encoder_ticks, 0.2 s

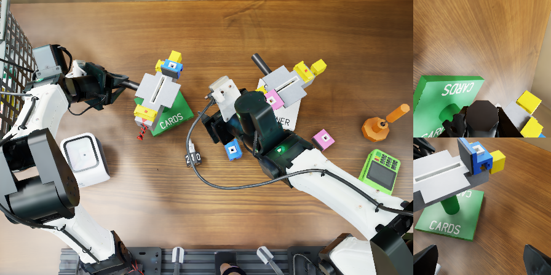R joints 38 87 49 4 -2 -1, 344 21 161, 64 53 -55, 64 -77 0, 73. L joints 16 110 72 -28 42 -54, 440 258 97, 49 -57 -66, 66 -26 71, 20. Camera 30 32 906, 30 1 -95, 0 -100 -1
2477,3036,2605,2098,2028,2031,73,2235,3305,2871,1729,2530,1435,20

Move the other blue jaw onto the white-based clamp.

2452,3106,2715,2052,1937,1968,74,2235,3305,2871,1729,2530,1435,13
